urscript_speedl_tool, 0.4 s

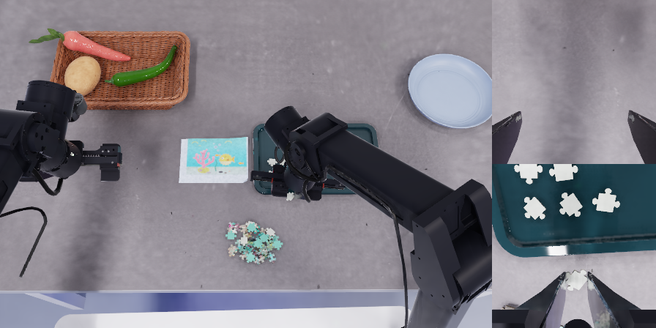R 100 811 304, -7 100 2, 99 7 -8, 17. L -275 709 308, 0 97 24, 100 0 2, 87. Camera 848, 1 91 41, 100 -1 0

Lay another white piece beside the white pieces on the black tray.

speedl(in_tool([0.111, 0.019, 0.002, -0.08, -0.02, 0.19]), a=5) # right
rq_move(207) # right
speedl(in_tool([0.000, 0.000, 0.000, 0.00, 0.00, 0.00]), a=5) # left
rq_move(0) # left
